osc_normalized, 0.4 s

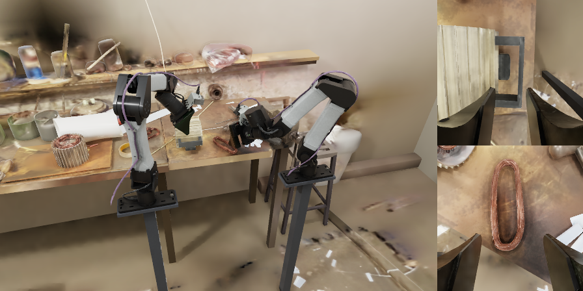R 223 -86 71, 81 40 -42, 45 -89 2, 68. L 257 120 133, -2 -62 -79, -100 3 0, 33. Camera -859 257 817, 80 -19 -57, -24 -97 0

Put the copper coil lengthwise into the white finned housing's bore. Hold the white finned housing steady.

[0.004, 0.003, 0.006, 0.006, -0.005, -0.002, -0.56, 0.001, -0.002, -0.003, -0.009, 0.000, 0.003, 0.25]
